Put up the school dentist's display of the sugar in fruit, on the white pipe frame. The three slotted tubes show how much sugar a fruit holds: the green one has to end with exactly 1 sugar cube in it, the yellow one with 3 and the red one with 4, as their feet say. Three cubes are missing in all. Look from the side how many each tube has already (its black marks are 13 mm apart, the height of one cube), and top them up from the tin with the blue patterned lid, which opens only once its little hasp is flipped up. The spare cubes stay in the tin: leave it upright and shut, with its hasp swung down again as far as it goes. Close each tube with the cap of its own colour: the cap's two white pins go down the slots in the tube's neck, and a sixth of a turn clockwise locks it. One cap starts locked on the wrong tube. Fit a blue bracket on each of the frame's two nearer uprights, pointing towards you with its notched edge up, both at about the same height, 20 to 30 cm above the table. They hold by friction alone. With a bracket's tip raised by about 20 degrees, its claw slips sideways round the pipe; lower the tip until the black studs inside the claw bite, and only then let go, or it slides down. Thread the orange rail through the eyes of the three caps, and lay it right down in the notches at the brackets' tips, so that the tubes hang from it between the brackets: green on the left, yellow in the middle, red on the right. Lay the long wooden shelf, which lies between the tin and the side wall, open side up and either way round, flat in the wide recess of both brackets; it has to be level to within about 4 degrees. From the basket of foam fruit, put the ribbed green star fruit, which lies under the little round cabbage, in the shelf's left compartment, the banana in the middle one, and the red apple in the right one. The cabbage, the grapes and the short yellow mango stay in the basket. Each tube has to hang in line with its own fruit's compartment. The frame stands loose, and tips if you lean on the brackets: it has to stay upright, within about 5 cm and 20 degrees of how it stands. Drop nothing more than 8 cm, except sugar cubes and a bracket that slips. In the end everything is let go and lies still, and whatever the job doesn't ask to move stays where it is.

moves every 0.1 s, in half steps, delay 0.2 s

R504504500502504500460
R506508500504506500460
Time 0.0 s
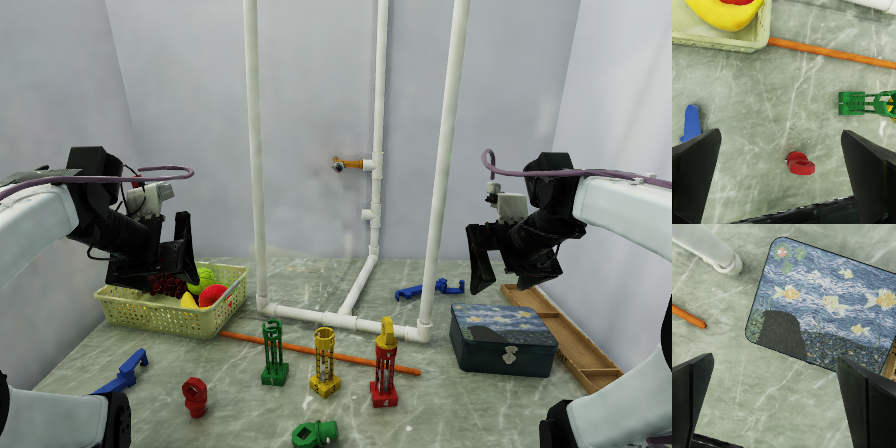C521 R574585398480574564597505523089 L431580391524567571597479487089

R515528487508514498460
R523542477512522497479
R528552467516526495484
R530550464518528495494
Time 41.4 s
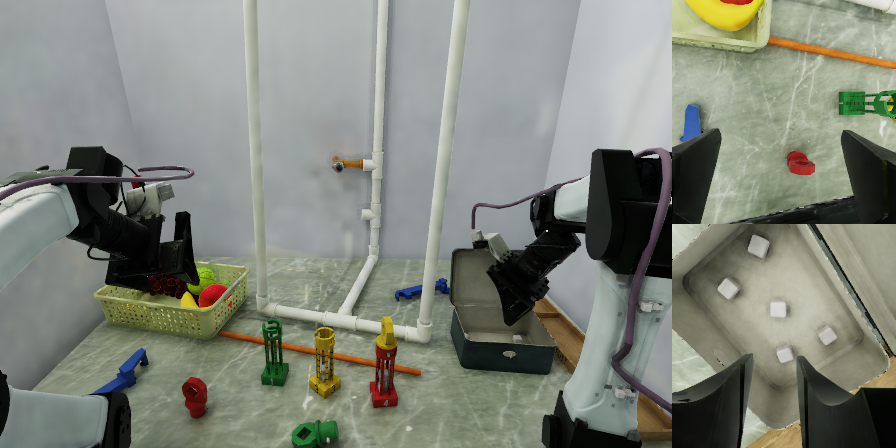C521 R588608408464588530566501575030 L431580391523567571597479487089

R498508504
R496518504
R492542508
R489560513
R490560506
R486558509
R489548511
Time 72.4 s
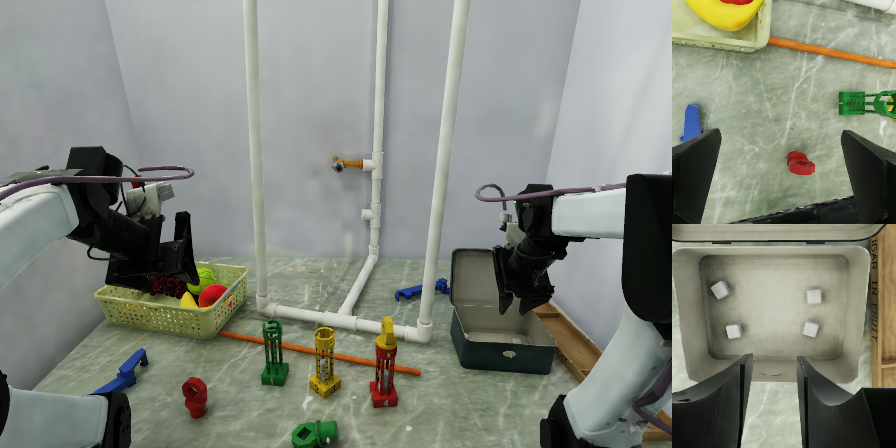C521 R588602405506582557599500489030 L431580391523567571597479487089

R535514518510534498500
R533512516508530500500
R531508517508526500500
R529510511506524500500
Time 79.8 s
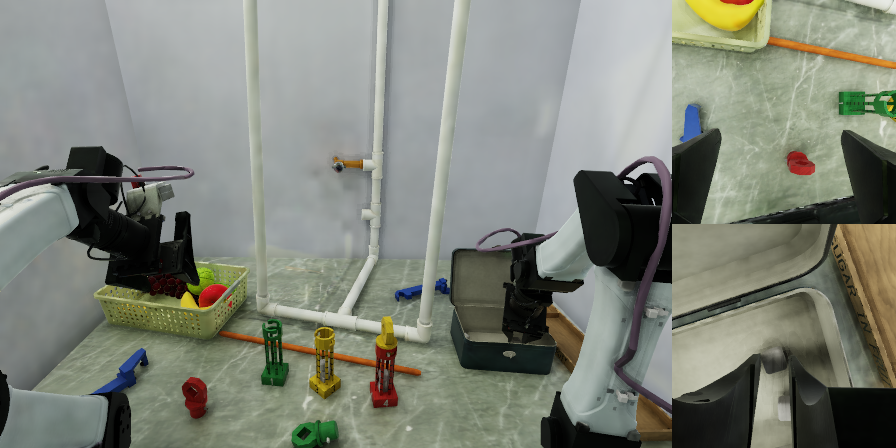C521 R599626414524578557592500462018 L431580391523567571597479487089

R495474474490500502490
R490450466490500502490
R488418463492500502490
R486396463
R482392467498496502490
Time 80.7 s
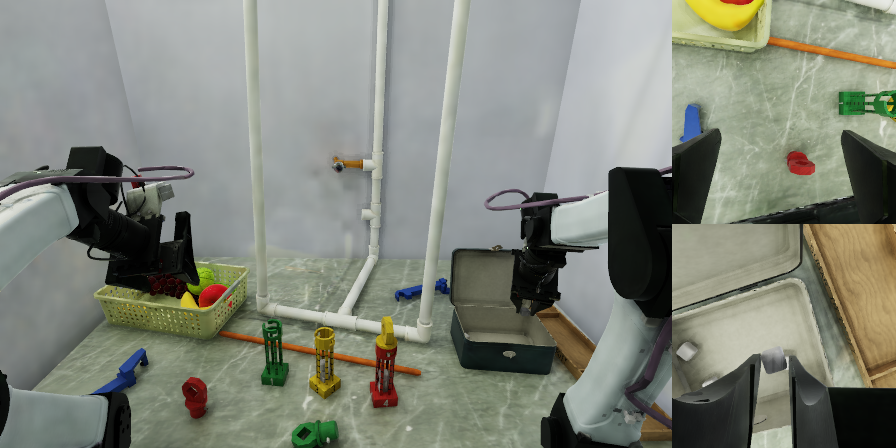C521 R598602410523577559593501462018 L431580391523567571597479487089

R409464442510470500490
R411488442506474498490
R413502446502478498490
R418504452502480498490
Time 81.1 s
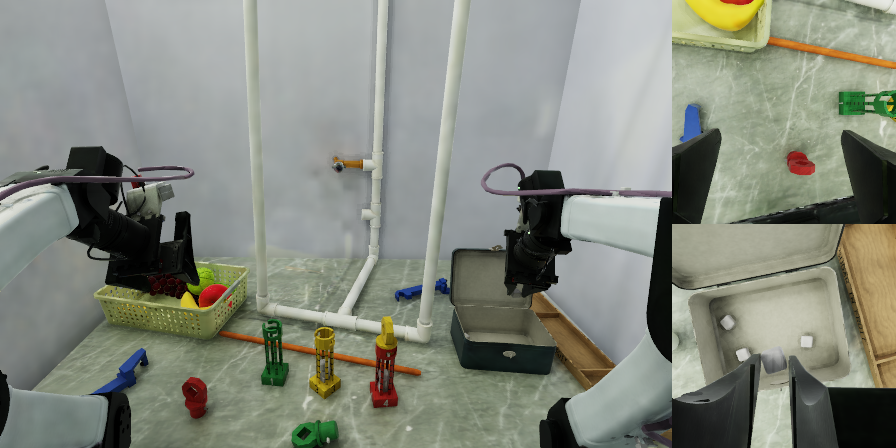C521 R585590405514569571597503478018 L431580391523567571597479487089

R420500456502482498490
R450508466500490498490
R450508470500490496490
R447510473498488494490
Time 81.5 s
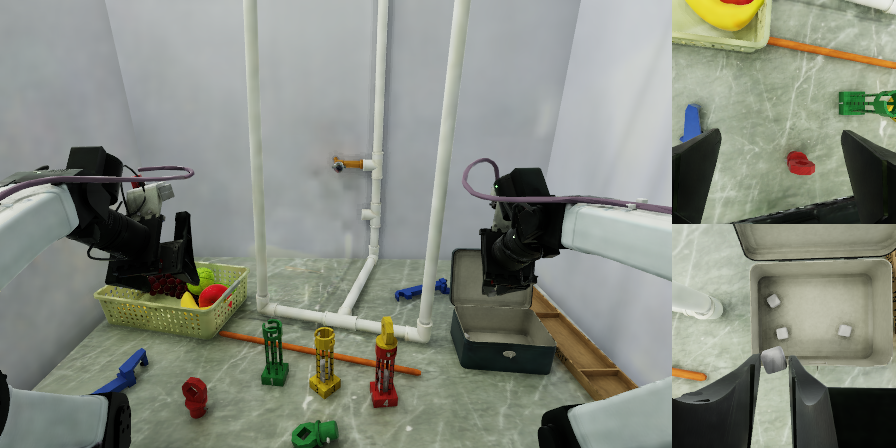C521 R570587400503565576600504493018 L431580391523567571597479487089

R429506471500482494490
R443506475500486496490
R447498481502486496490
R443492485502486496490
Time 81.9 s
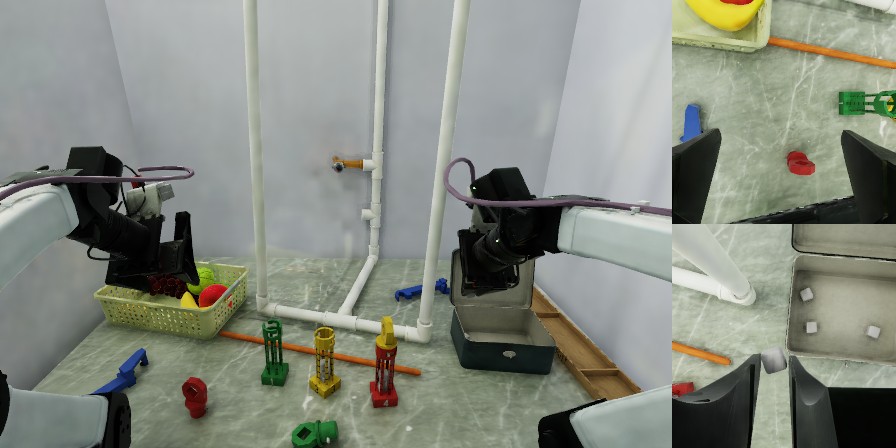C521 R559586397495565576600502505018 L431580391523567571597479487089

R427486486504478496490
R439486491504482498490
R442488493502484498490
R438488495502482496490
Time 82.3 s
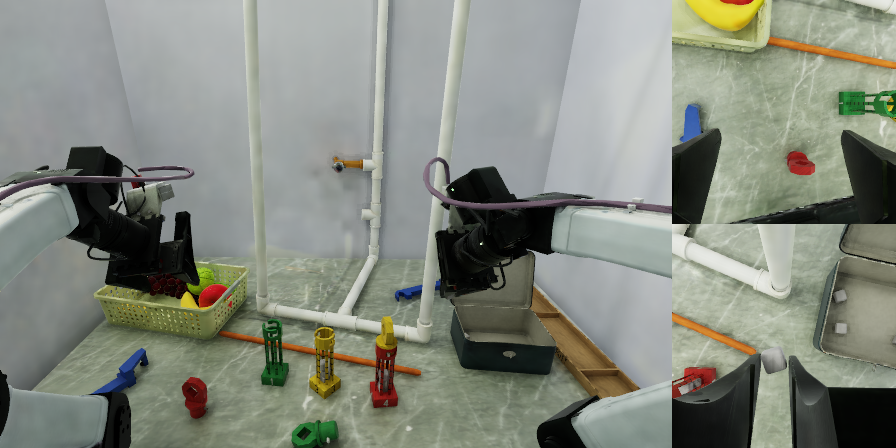C521 R550585395487564576599501516018 L431580391523567571597479487089

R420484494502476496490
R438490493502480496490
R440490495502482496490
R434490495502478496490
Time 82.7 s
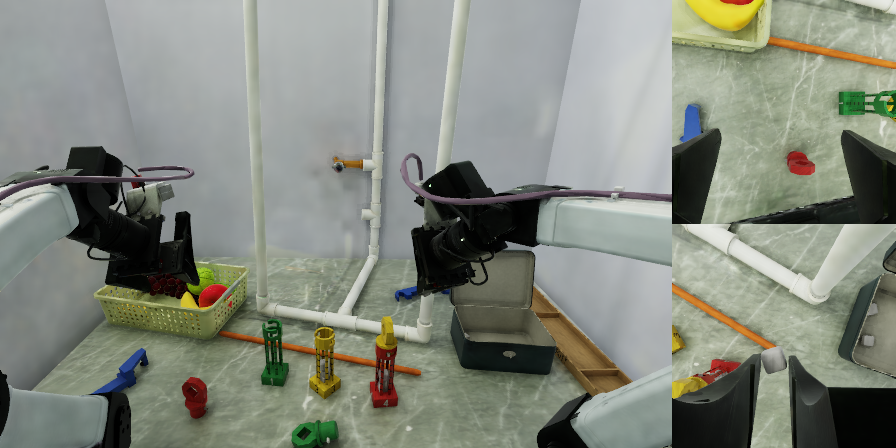C521 R538583393477564573595500530018 L431580391523567571597479487089

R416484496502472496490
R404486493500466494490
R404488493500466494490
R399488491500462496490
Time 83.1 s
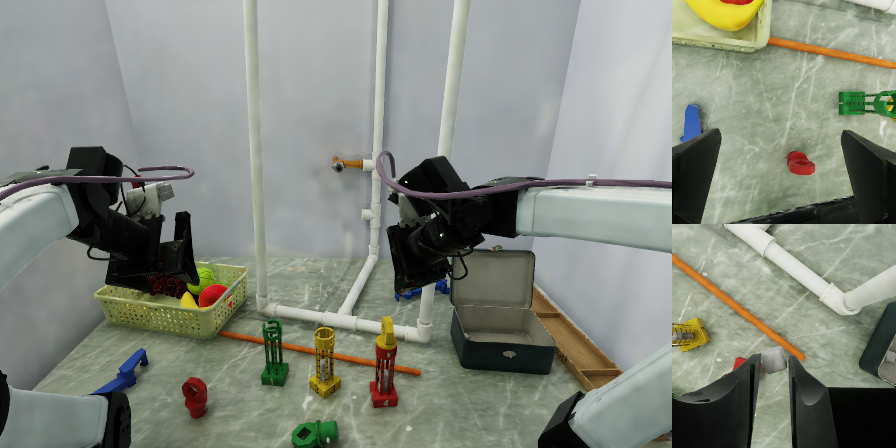C521 R527581393470565570591499540018 L431580391523567571597479487089

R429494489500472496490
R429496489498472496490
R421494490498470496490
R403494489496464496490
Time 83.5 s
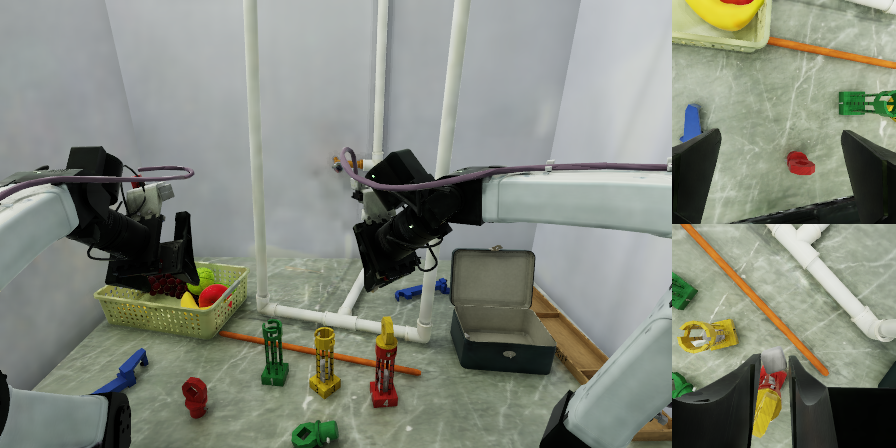C521 R515580392463567564585497553018 L431580391523567571597479487089

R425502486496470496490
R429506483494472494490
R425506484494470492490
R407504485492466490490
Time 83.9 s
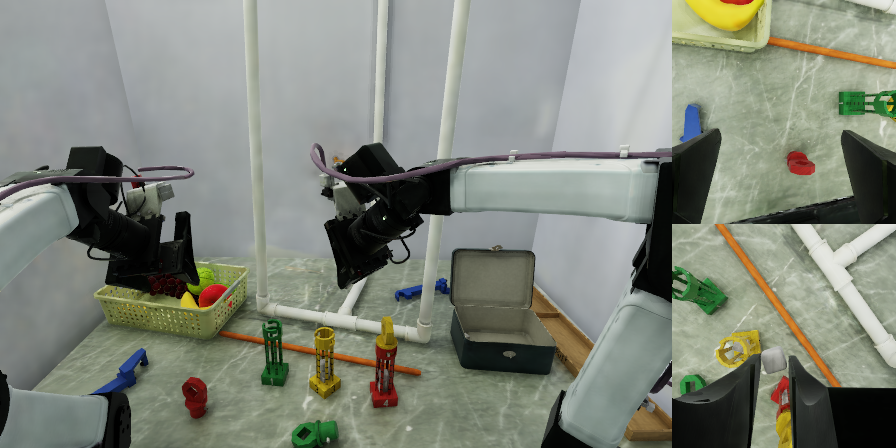C521 R504579392456568558578497562018 L431580391523567571597479487089

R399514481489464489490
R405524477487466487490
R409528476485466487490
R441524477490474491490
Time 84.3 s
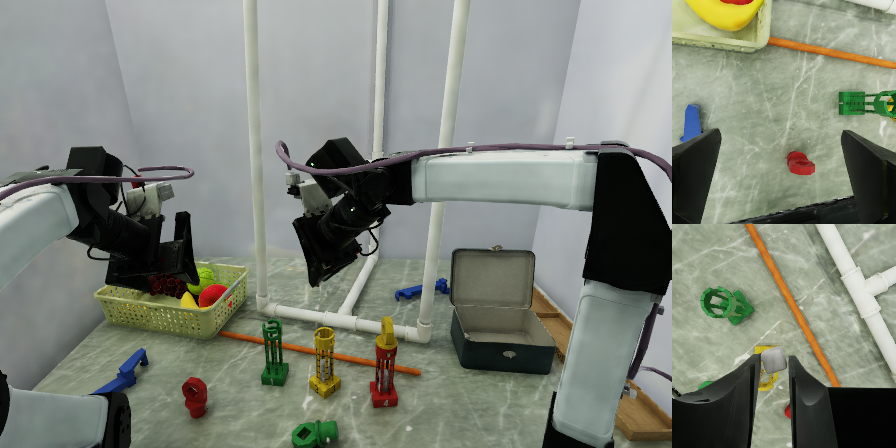C521 R488579393450572549568498574018 L431580391523567571597479487089

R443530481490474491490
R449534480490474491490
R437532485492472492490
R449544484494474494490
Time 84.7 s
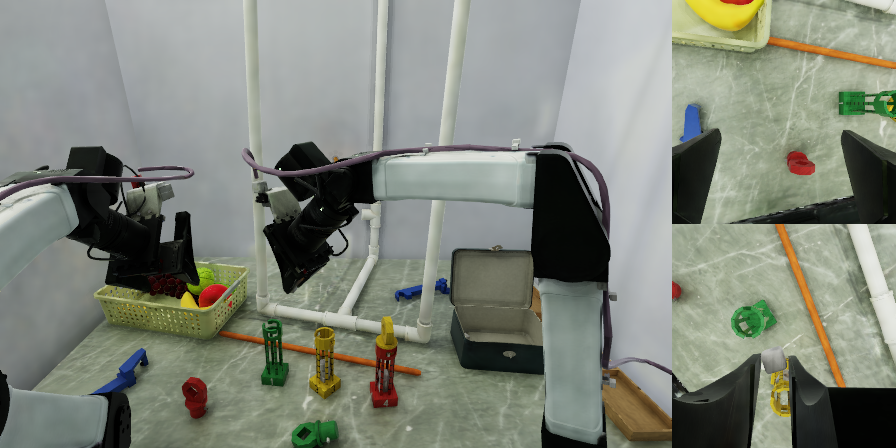C521 R478581393448575540560499580018 L431580391523567571597479487089

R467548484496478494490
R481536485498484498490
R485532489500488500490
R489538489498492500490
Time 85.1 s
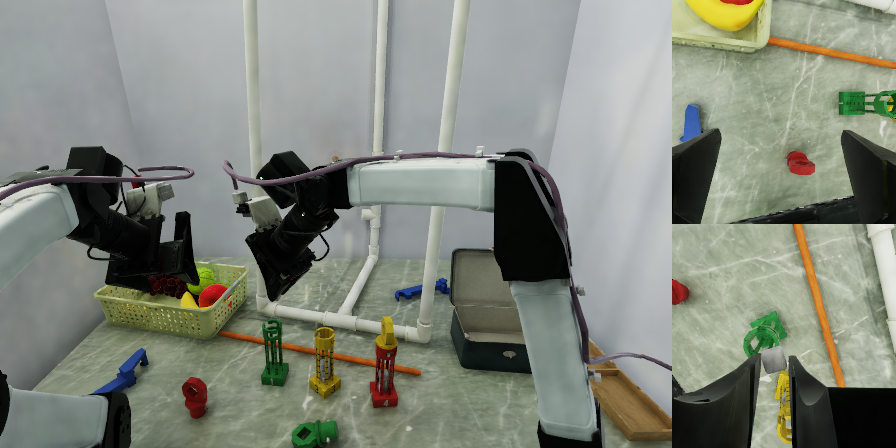C521 R472586393446577534553500585018 L431580391523567571597479487089

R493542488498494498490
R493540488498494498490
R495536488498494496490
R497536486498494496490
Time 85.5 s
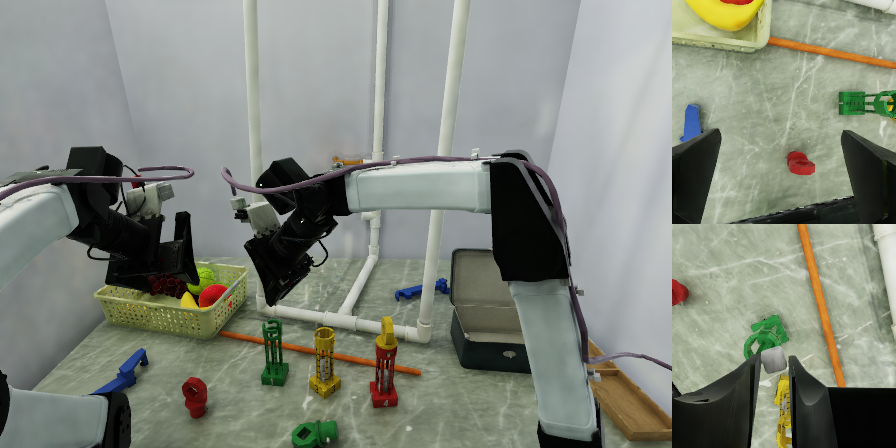C521 R472589393446577534552500585018 L431580391523567571597479487089

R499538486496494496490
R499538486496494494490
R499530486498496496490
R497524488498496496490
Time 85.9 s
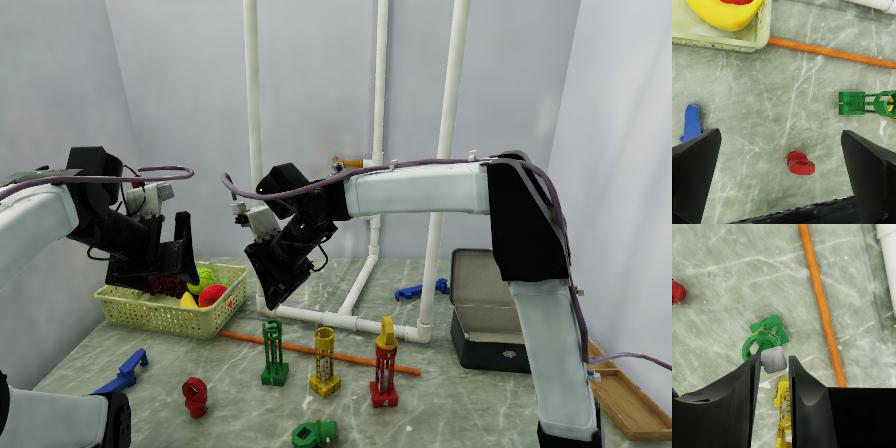C521 R472591393446577533552500585018 L431580391523567571597479487089

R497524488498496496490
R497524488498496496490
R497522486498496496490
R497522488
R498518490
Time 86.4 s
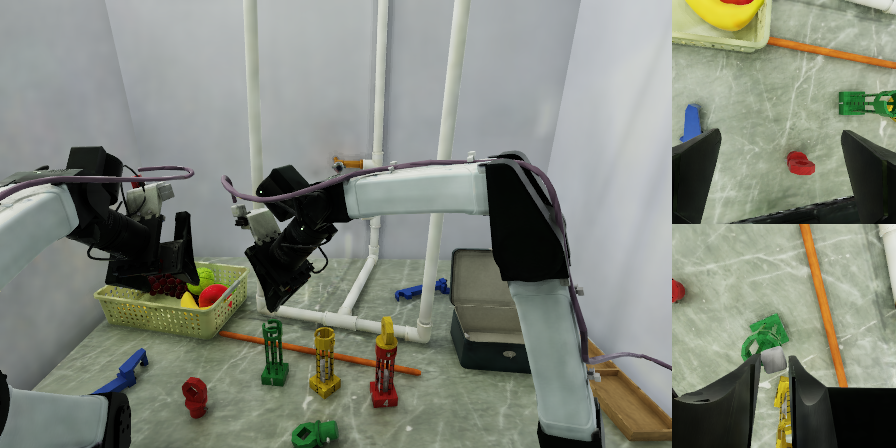C521 R472592393446578533552500585018 L431580391523567571597479487089

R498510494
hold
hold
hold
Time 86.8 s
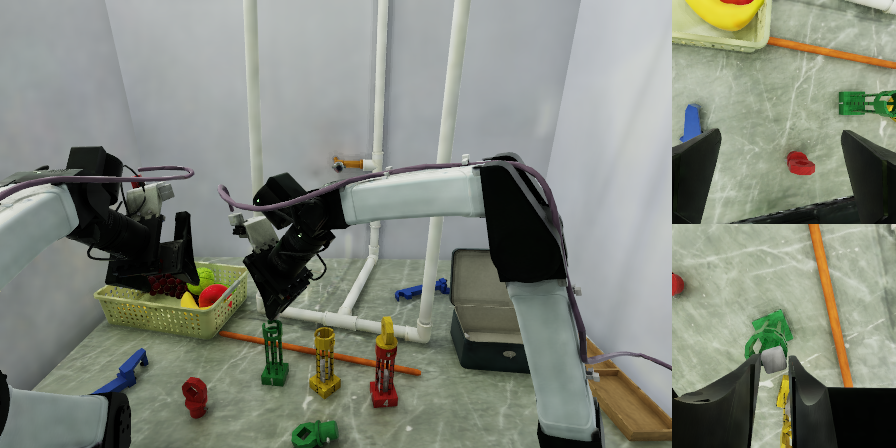C521 R472594391447579532551500586018 L431580391523567571597479487089

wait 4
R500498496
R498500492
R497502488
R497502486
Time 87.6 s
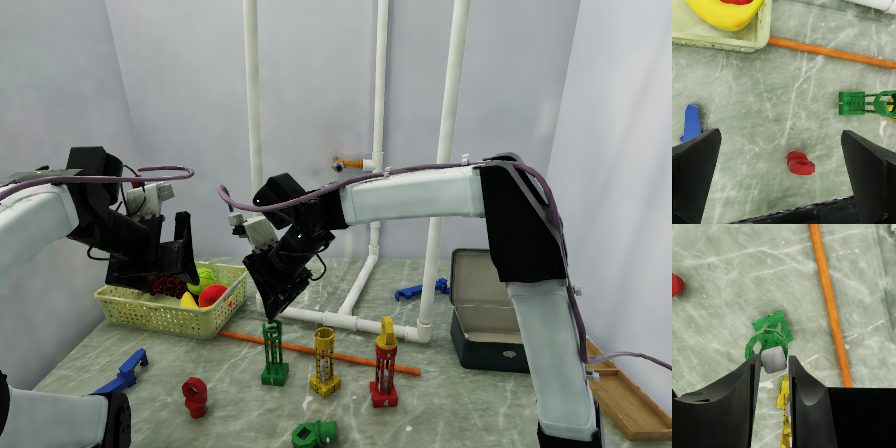C521 R472594391447579531551500586018 L431580391523567571597479487089

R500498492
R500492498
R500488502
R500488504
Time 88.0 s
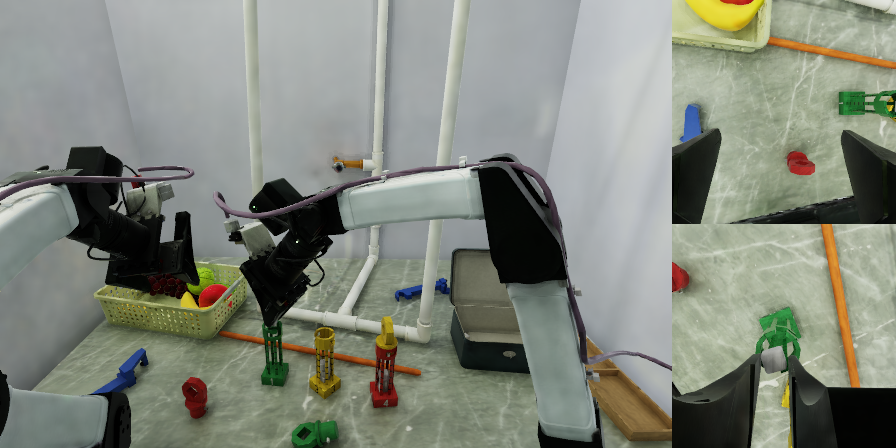C521 R471596389447580530549500587018 L431580391523567571597479487089

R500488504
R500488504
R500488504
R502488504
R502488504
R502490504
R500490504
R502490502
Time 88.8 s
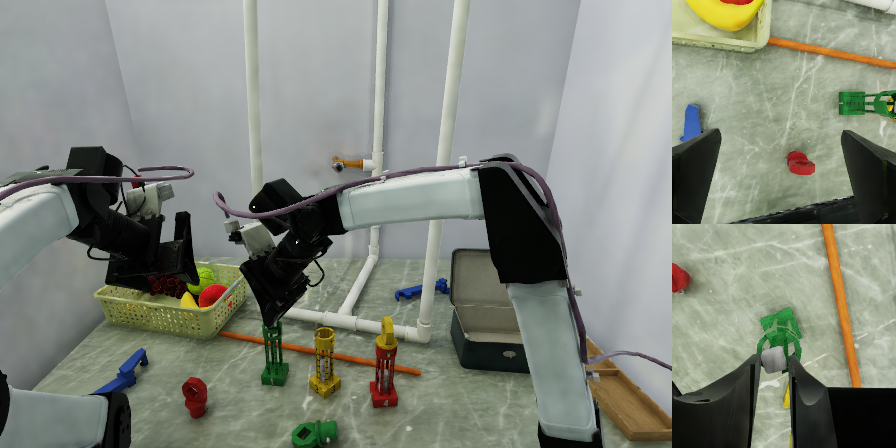C521 R471596389447579530550500587018 L431580391523567571597479487089

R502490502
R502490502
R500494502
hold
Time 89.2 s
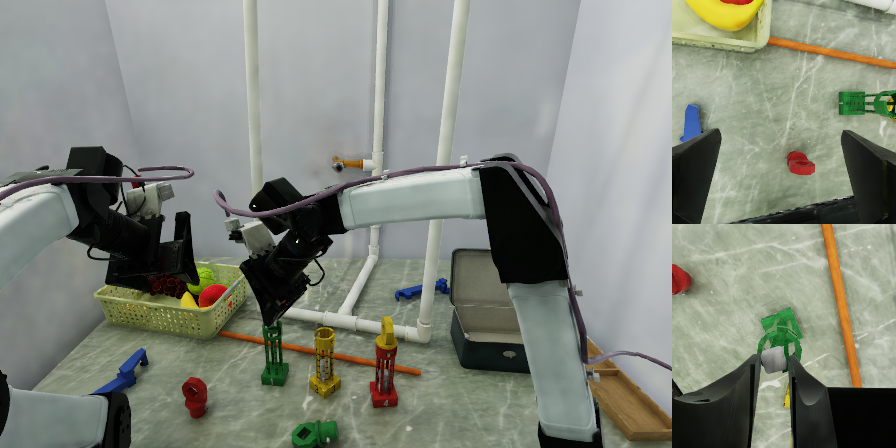C521 R471595389447579530550500587018 L431580391523567571597479487089

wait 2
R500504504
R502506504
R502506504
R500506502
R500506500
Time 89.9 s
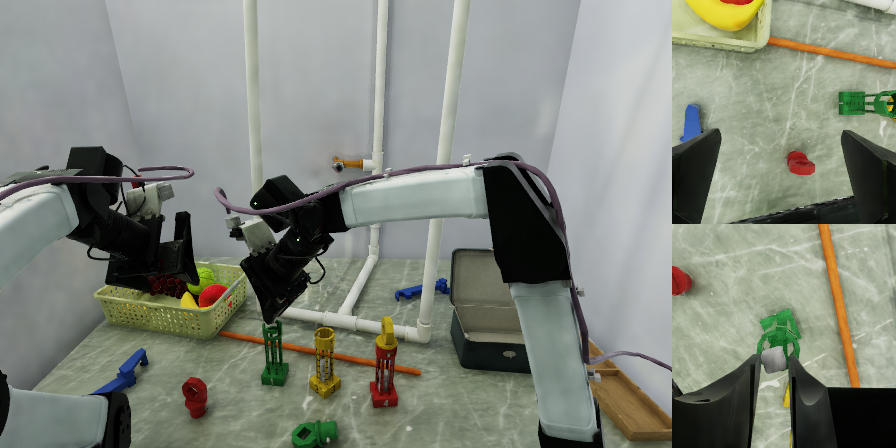C521 R471594389446578531550500587018 L431580391523567571597479487089

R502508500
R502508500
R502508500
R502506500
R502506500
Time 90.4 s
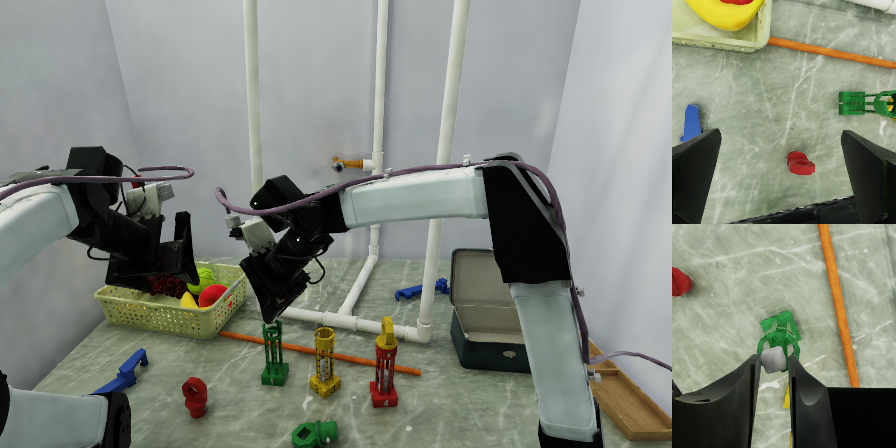C521 R471595389446578531550500587018 L431580391523567571597479487089

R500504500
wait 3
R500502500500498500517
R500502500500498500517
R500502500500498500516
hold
